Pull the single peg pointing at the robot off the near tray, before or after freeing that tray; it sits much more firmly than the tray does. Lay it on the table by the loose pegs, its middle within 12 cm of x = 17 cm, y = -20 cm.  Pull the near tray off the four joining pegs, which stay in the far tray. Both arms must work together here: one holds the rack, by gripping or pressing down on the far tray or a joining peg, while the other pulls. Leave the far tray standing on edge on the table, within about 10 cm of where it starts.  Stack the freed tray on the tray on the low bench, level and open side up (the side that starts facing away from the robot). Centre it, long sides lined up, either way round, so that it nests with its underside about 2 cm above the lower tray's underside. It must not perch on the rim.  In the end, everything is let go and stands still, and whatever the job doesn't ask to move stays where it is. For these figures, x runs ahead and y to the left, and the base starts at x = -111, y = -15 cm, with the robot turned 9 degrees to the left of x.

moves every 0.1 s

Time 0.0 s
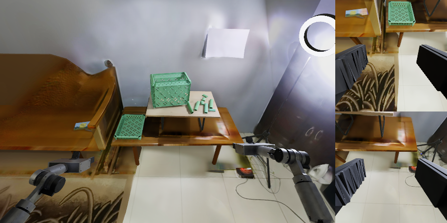C537 R601668395502567574600498500072e605627270 L391680381502568573600499498072e386629254 E500538

B505499502
B509498501
B514497501
B517496501
B518496501
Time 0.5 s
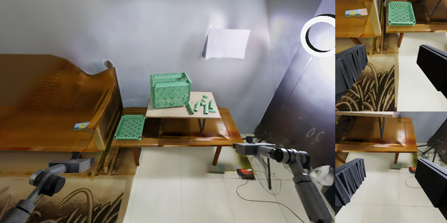C537 R603666393502567574600498500072e607625267 L392678378502568573600499498072e388627252 E500538

B518496501
B518496502
B518495502
B518495501
B518495501
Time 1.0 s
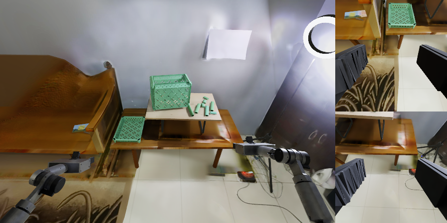C537 R601667396501567574600498500072e605627271 L391679381502568573600499499072e386629255 E500538

B518496501
B518496501
B518496501
B519496501
B519496501
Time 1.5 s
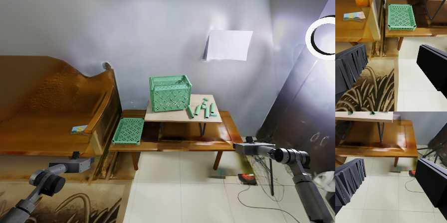C537 R606667394502567574600498499072e609627269 L395679381502568573600499498072e390629254 E500538

B519495501
B518495501
B518495502
B518496501
B518496501
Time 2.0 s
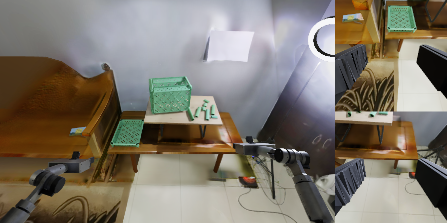C537 R598668396501567574600498501072e603627271 L388680380501568573600499499072e384629254 E500538

B518496501
B518496501
B518496501
B518496501
B518495501
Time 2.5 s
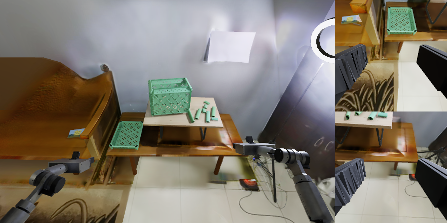C537 R607666392502567574600498498072e609626267 L396678381503568573600499497072e390628254 E500538

B518495502
B518495502
B518496501
B518496501
B518496501
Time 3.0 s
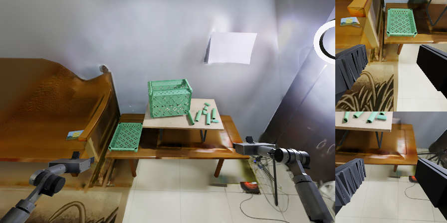C537 R603667392502567574600498500072e607627267 L393679378502568573600499498072e388629251 E500538

B518496501
B518496501
B518495501
B518495501
B518495501
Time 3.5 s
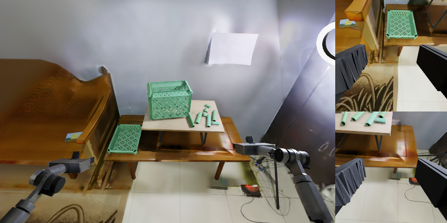C537 R600663394501567574600498500072e605622269 L390675378502568573600499499072e386624252 E500538

B518496501
B518496501
B518496501
B518496502
B518496502
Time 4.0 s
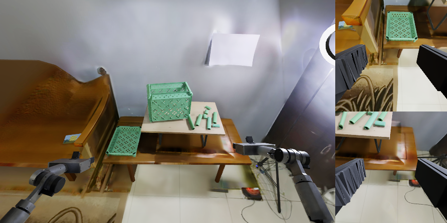C537 R602666396502567574600498500072e606626270 L392678382502568573600499498072e387628255 E500538

B519496501
B519495501
B519495501
B518495501
B518496501
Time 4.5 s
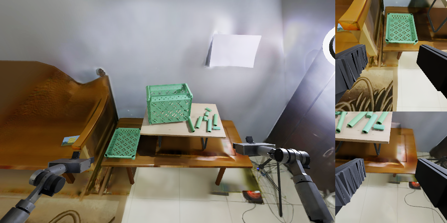C537 R602667396501567574600498500072e606627271 L391679380502568573600499499072e387629253 E500538

B518496501
B518496501
B518496501
B518495501
B518495501
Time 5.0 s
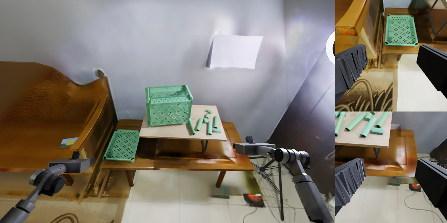C537 R602670393502567574600498500072e606629267 L392681379502568573600499498072e387631252 E500538

B518495501
B518496501
B518496502
B518496501
B518496501
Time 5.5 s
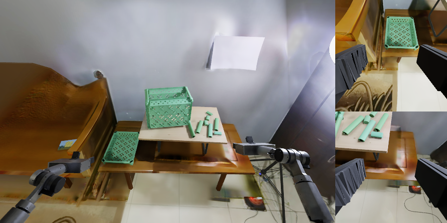C537 R604667393502567574600498500072e608626267 L394678379502568573600499498072e389628252 E500538

B518496501
B518496501
B518495501
B518495501
B518495501
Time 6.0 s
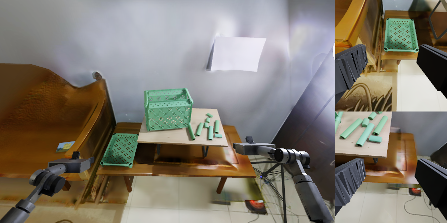C537 R603665398501567574600498500072e608625272 L393677382502568573600499499072e389626255 E500538

B518496501
B518496501
B518496501
B518496501
B518495502
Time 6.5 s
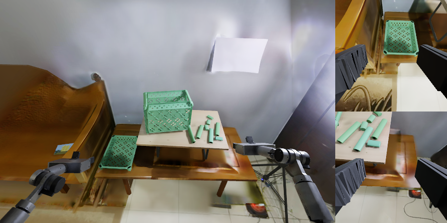C538 R607673394501567574600498501072e612632268 L397684377501568573600499499072e393634250 E500538

B518495502
B518495501
B519496501
B519496501
B518496501
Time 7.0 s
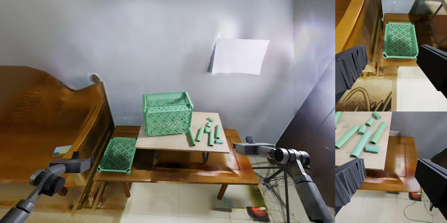C537 R599669391501567574600498500072e604628265 L389681375502568573600499499072e385630248 E500538

B518496501
B518496501
B518496501
B518495501
B518495501
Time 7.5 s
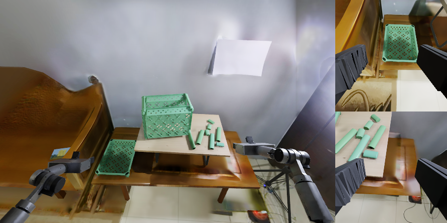C537 R601668396501567574600498500072e606627270 L391679381502568573600499499072e387629254 E500538

B518495501
B518496501
B518496502
B518496502
B518496501
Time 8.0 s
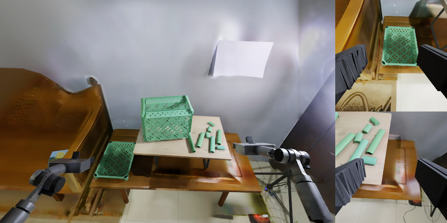C536 R606666396502567574600498499072e609625271 L396678384503568573600499498072e390627257 E500538

B518496501
B518495501
B518495501
B518495501
B518496501
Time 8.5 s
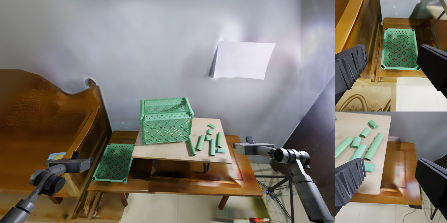C537 R604673394502567574600498500072e607633269 L393685380502568573600499498072e388635253 E500538

B518496501
B518496501
B518496501
B518495501
B518495501
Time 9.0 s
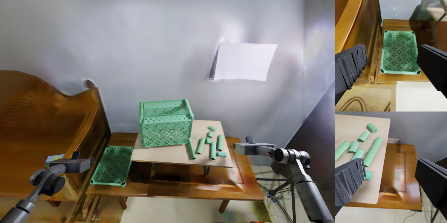C537 R599664400501567574600498501072e604623274 L389675383501568573600499500072e386625256 E500538

B518495502
B519496501
B519496501
B519496501
B518496501
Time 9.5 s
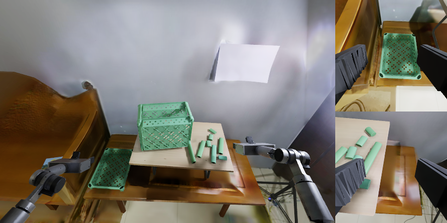C537 R605665396502567574600498500072e609625270 L395677382502568573600499498072e390626255 E500538

B518496501
B518496501
B518495502
B518495502
B518495501
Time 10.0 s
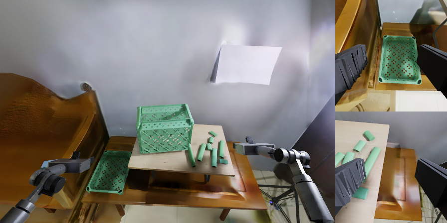C537 R602669398500567574600498502072e609628272 L392680379501568573600499500072e390630252 E500538

B518496501
B518496501
B518496501
B518496501
B518495501
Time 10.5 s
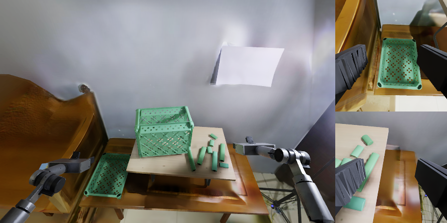C537 R601667396501567574600498500072e605627270 L391679381502568573600499499072e386629254 E500538

B518495501
B518495502
B518496501
B518496501
B518496501
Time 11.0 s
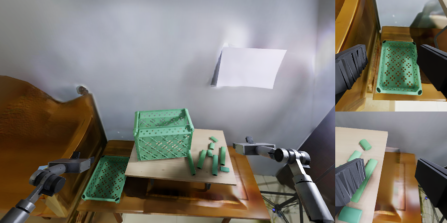C538 R605667391502567574600498499072e608627265 L394679377502568573600499498072e389629250 E500538

B518496501
B518496501
B518496501
B518495501
B518495501
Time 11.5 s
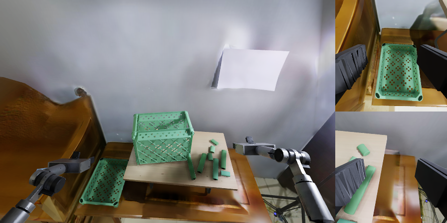C537 R601666393501567574600498500072e606626268 L391678377502568573600499499072e387628251 E500538

B518495502
B518496502
B518496501
B518496501
B518496501
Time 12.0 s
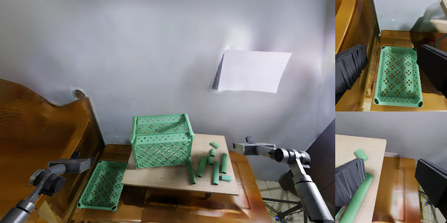C537 R603667399501567574600498500072e608626274 L393678384502568573600499499072e389628257 E500538

B518495501
B518495501
B518495501
B518496501
B518496501
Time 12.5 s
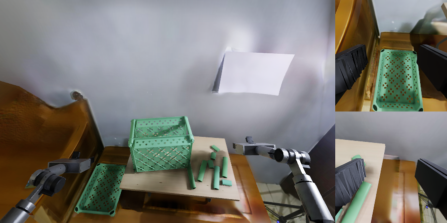C537 R603666397501567574600498501072e608626271 L393678380501568573600499499072e390628253 E500538

B518496501
B518496501
B519495501
B519495501
B519495502
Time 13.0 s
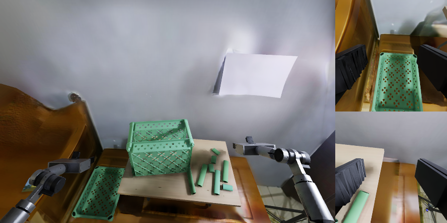C537 R602670395501567574600498500072e606630270 L392682380502568573600499499072e387632253 E500538

B518496501
B518496501
B518496501
B518496501
B518495501
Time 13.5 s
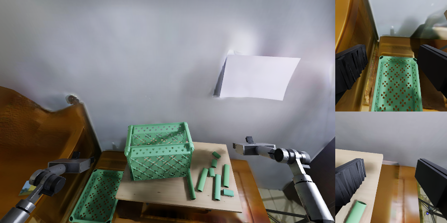C537 R601670397501567574600498500072e605629272 L391682383502568573600499499072e386631255 E500538

B513496501
B508497501
hold
hold
hold
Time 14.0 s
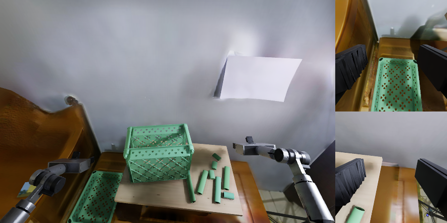C537 R600666396501567574600498500072e604626271 L390678382502568573600499499072e385628255 E501540

E570597
E570597
E526552
E502511
hold
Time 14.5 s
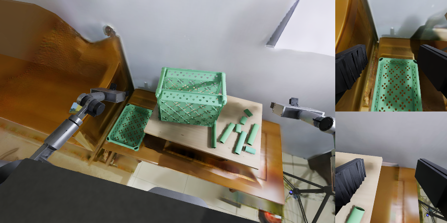C557 R643661362519567571597498475072e616620239 L435673399520568571597499474072e400622278 E514557

hold
L502498501499499498500e500500502
L508492502496497494500e502500507
L518483502493496488500e504499514
L529474502490495483500e505499520
L539466498488496480500e507498525
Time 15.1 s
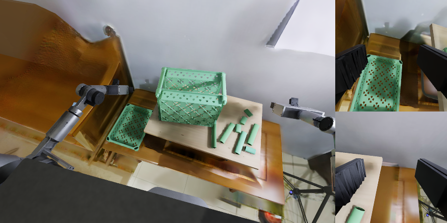C557 R643661362519567571597498475072e616620239 L445665399530572562595476482072e402622284 E514557

L546459492486498480500e508496528
L551453485484501480500e509495531
L551448478484505481500e510493531
L548446472486507484500e510492529
L541449469488509487500e508492525
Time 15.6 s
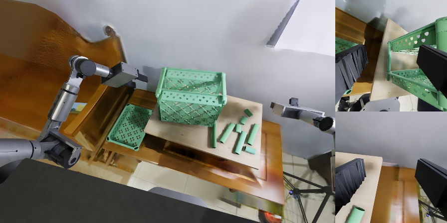C557 R643661362519567571597498475072e616620239 L471640386558573537580441490072e407619299 E514557

L530457471490509490500e507493521
L520468475493508494500e505494516
L511481485497505497500e503496509
L504492496e501498504
hold
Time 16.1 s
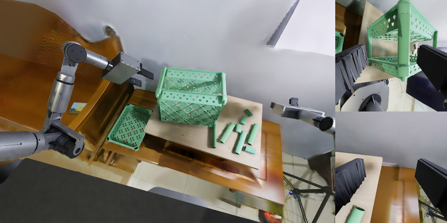C557 R643661362519567571597498475072e616620240 L479628378567570524574434488072e409617305 E514557

hold
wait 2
R501500501500501502500e499500502
R503501501499506506500e496499508
R505503501497512512500e493497516
R505505501496516519500e489495523
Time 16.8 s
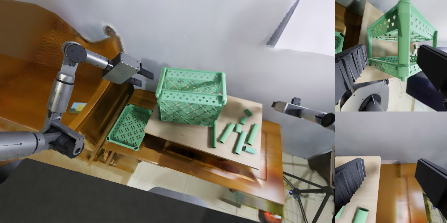C557 R645662362519572566592510463072e614619244 L479628378567570524574434488072e408617305 E514557

R500507501495520525500e486493529
R492508499493523529500e484490533
R479508497491524533500e482487535
R466506497489526537500e481483537
R450503496486525539500e480480538
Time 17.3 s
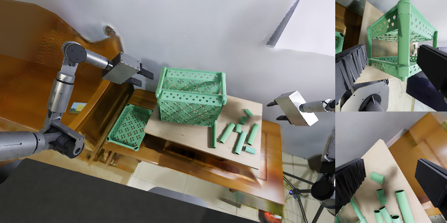C557 R634668359494588547547544423072e605613262 L479628378567570524574434488072e408617305 E514557

R439496495485522539500e480478535
R428487496484520540500e480477533
R423479495482517539500e481476531
R422472492481512535500e482476527
R427467491481508531500e484477523
